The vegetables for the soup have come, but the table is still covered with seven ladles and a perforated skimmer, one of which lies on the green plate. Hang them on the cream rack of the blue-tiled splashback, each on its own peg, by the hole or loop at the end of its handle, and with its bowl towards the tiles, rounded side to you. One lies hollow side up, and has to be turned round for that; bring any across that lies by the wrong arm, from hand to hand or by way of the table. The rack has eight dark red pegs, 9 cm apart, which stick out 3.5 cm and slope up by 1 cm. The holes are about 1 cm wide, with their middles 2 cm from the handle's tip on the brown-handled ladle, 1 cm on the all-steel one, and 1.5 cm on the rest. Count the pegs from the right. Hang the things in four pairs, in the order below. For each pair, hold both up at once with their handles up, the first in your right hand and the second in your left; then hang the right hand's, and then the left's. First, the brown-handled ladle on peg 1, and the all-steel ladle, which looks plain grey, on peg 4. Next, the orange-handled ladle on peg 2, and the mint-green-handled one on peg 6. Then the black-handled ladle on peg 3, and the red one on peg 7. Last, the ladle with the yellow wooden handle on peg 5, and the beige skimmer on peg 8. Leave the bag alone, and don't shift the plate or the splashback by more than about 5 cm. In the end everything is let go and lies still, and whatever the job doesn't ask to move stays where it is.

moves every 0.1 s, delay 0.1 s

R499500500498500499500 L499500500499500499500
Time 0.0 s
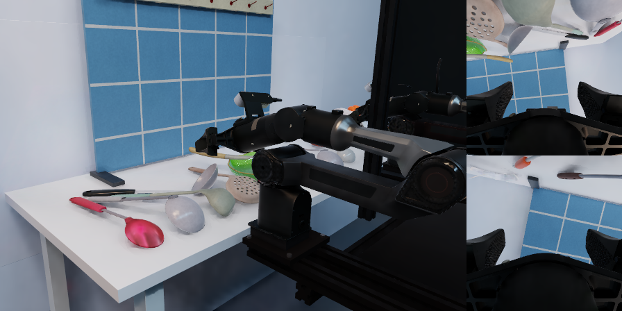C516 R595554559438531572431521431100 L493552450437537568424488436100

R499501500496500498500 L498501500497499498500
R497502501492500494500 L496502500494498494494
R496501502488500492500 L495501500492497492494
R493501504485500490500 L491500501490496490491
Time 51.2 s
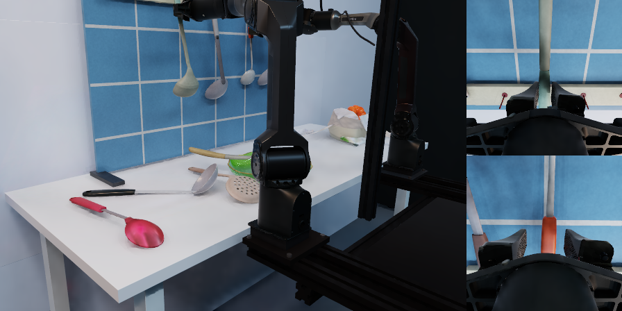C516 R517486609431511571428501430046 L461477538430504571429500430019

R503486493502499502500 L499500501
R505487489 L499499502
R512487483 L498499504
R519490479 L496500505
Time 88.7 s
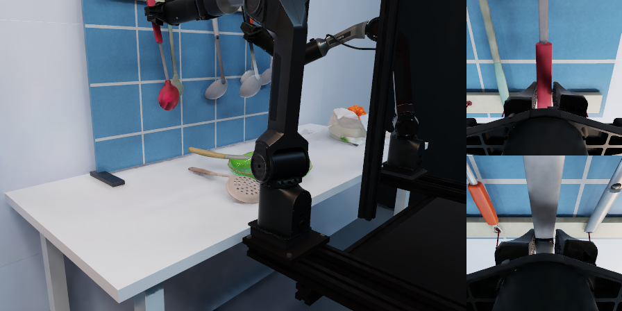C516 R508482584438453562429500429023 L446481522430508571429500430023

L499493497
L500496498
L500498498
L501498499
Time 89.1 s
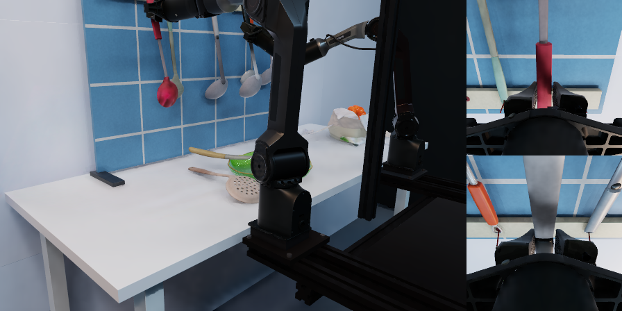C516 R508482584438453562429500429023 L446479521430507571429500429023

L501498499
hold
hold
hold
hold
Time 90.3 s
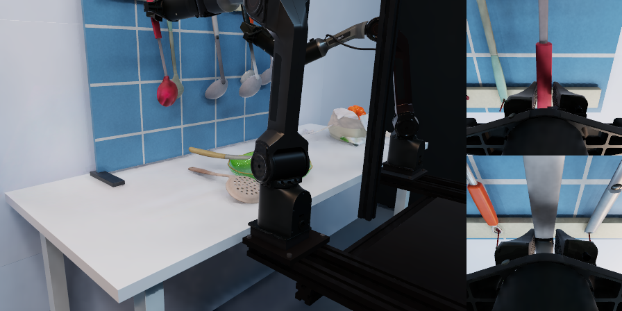C516 R508482584438453563429500429023 L446478521429506570429500429023

R494502506
R493503506
R492503506
R492503505
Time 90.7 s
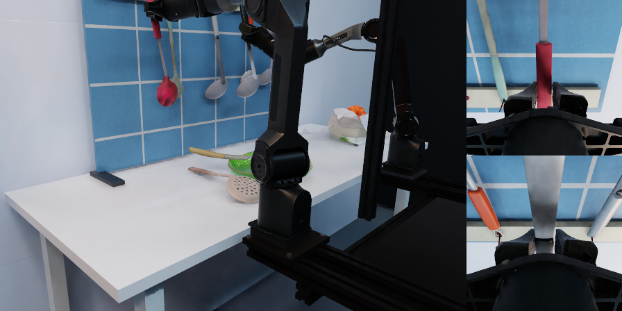C516 R507482586439452563429499430023 L446478521429506570429500429023

R491503506
R491504506
R490505507
R490506508
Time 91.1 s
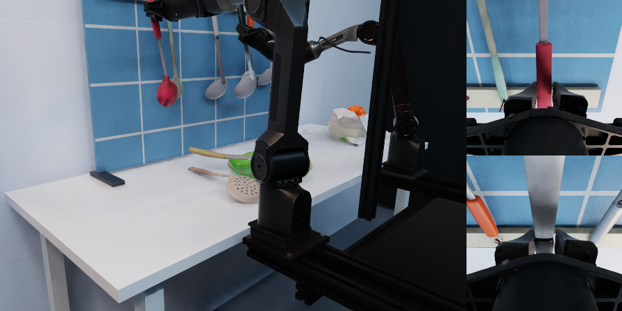C516 R504483588439452563429499430023 L446478521429506570429500429023

R491508506500499497490
R494510504499499496490
R496510501499499496490
R497510500499499497490
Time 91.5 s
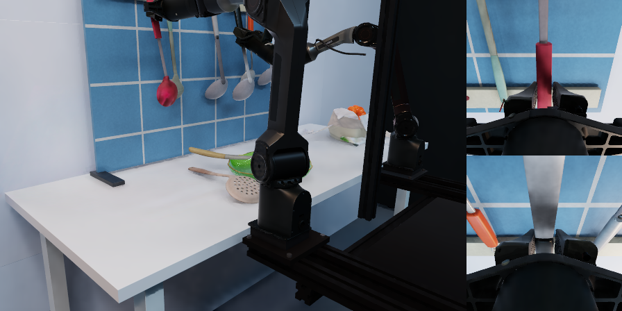C516 R502485590438454563429499430023 L446478521429506570429500429023

R497509500
R497512500499500496490
R497515500499500496490
R497515500499500496490
R497515500499500496490
R497515500499499496490
R497515500499499496490
R497515500499499496490
R496514500498500496490
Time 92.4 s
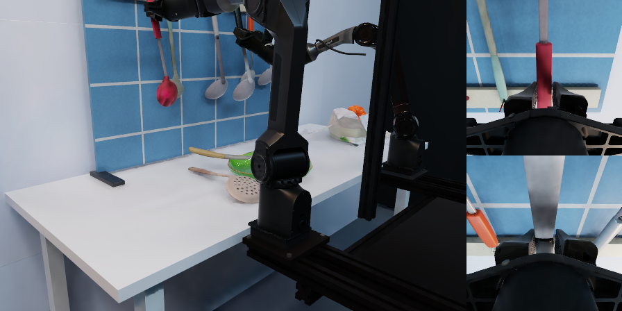C516 R503485591438453563429500430023 L446478521429506570429500429023

R496514500498500496490
R496513500498500496490
R497513501498500496490
R497513501498500497490
R497513501498500497490
R496513501498499497490
R496513501498499497490
R496513501498500497490
R496513501498500496490
R496513501498500496490
R497504501498499499490
R497496501499499501490
R497496501499499501524
R496497500499500501524
R496497500499500500520
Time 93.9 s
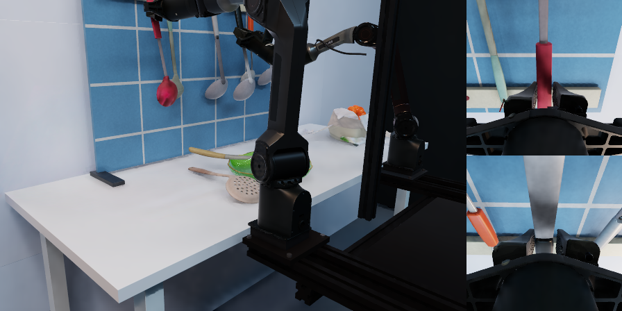C516 R503486591437454563429501430035 L446478521429506570429500429023

R499493500
R500490499
R501488499
R501489499
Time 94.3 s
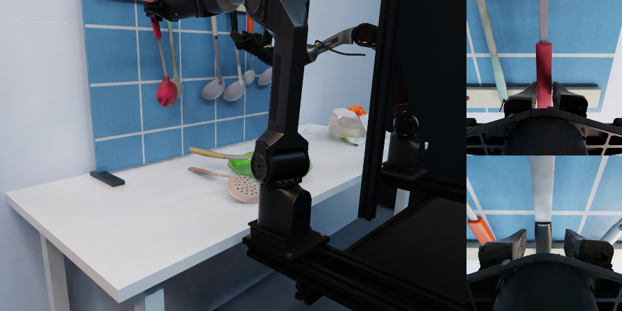C516 R502487591437455563429501429046 L446478521429506570429500429023

R504491495 L500500501
R507492490501499501500 L500499502
R514491484 L498499503
R519491481 L496500504
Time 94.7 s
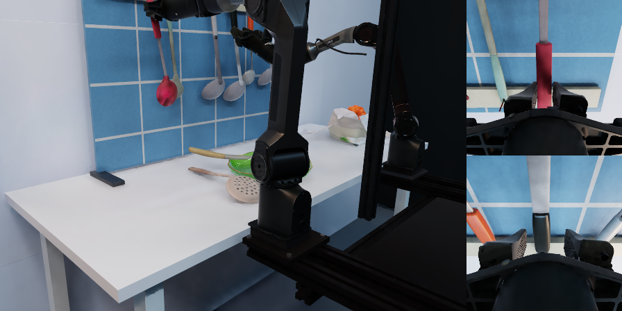C516 R503485589437454563430500429046 L446478521429506570430500429023

R519493483 L495503506
R516494487 L493506509
R511497493 L492509510
R507499497 L491510511
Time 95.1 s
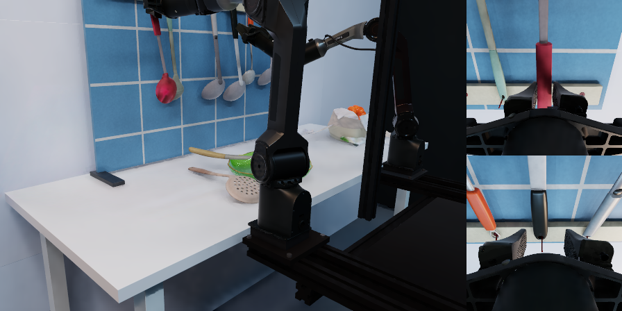C516 R507483584436454562430500428046 L445476522429505570430501429023

R505499499 L490510511
R504499500 L489510512
R504499500 L489512513
R503499500 L490513513498501499490
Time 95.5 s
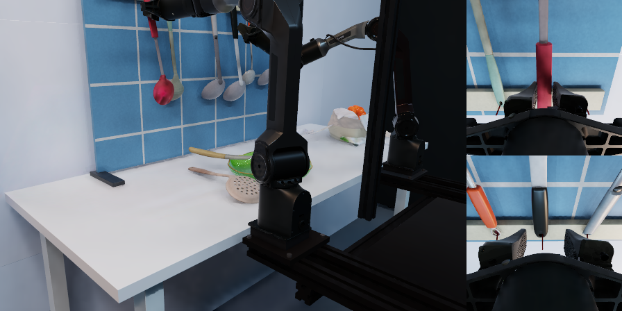C516 R508482584436454562430500428046 L443478524429506570430501429023

L492516511497502499490
L495516508497502499490
L497516507497502499490
L498517506497502498490
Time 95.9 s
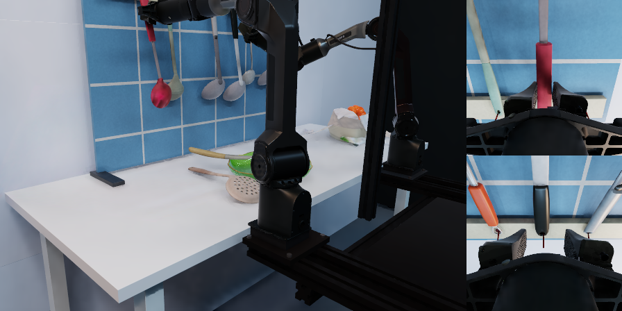C516 R509482584437454562430500429046 L441480526429507570430500428023

L498518506497502498490
L498521506496501498490
L498522506496501498490
L498521506496501498490
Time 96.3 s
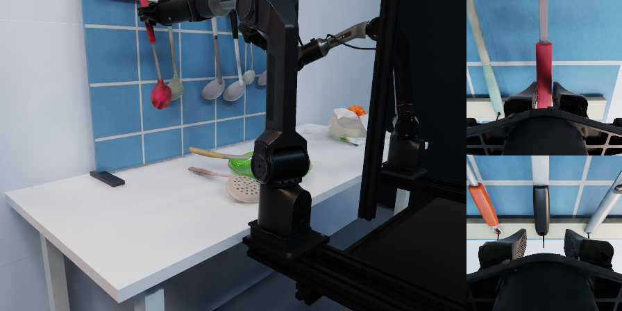C516 R509482584437454562430500429046 L441481526429508570430499429023

L498521506497501498490
L498520505497501497490
L498520505497501497490
L498519505497501497490
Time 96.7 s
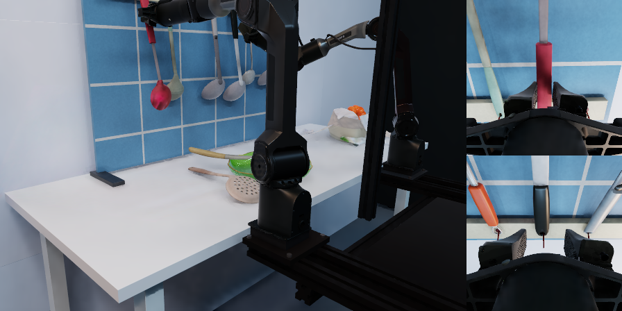C516 R509482584437454562430500429046 L441482526429508570429498429023

L497519505497500497490
L497516504498500497490
L497516504498500498490
L497515503498500498490
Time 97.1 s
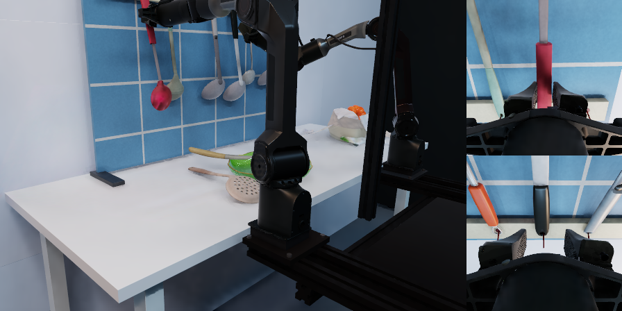C516 R509482584437454562430500429046 L441482526430508571429499430023

L497514503497500498490
L497514502497500499490
L497513502497499499490
L498512502
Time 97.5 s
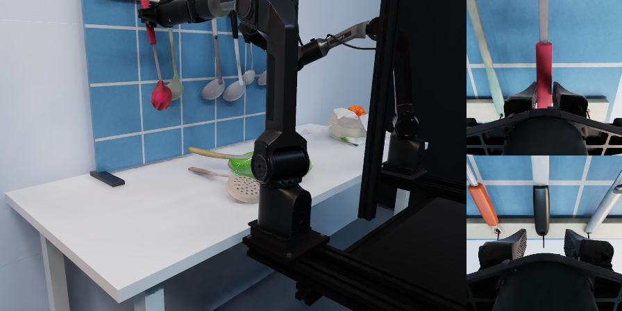C516 R509482584437454562430500429046 L441482527430508571429499430023

L498512502
L498511502
L498511502
L498511502
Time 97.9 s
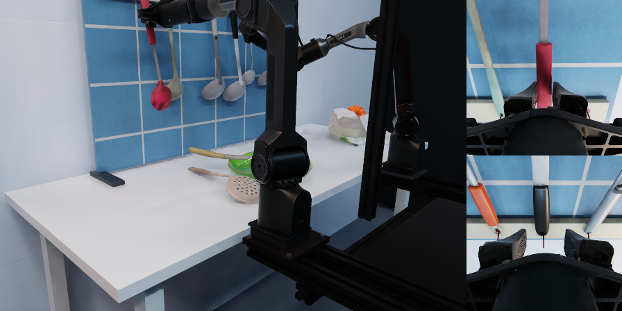C516 R509482584437454562430500429046 L441482527430507571429499430023

L498511501
L498511501
L498511502
L498510502
L498510502
L498511502
L498511502
L498502501500500500490
L498492501501500501490
L499493501501500500525
L500494502501500500525
L500493500501500501520
